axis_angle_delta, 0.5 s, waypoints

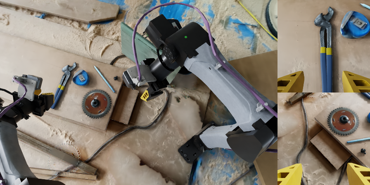R 283 -108 229, 11 65 -75, 99 -16 0, 52. L 506 165 137, 40 -56 -73, -82 -57 0, 42. Camera 149 -9 770, 22 -16 -96, -61 -79 -1

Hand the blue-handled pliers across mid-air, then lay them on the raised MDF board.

done
